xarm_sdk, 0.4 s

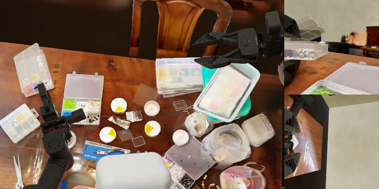R 495 -134 559, -17 97 -18, 99 17 -1, 42. L 534 436 46, 88 44 -17, -15 -8 -99, 40. Camera -29 -44 1565, 35 4 -93, 12 -99 0
right.set_servo_cartesian([495.4, -133.9, 559.1, -175.9, -79.3, 95.6])
right.set_gripper_position(383)
left.set_servo_cartesian([534.3, 436.0, 46.1, -99.9, -0.3, -63.2])
left.set_gripper_position(365)

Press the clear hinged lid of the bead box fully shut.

right.set_servo_cartesian([495.2, -133.7, 559.1, -175.7, -79.3, 95.4])
right.set_gripper_position(387)
left.set_servo_cartesian([534.2, 435.4, 41.0, -106.6, 0.0, -62.9])
left.set_gripper_position(404)
